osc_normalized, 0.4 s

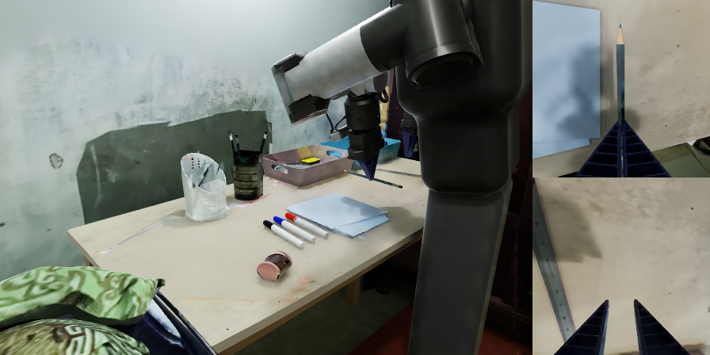R 191 -393 98, -11 26 -96, 4 96 26, 30. L 211 -128 88, -5 -23 -97, -23 -95 24, 4. Camera -187 873 435, 58 -75 -32, -80 -60 -1

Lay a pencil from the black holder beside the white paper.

[-0.075, -0.293, -0.143, -0.211, 0.066, 0.056, 0.43, -0.138, -0.039, -0.197, 0.080, 0.001, -0.060, 1.00]
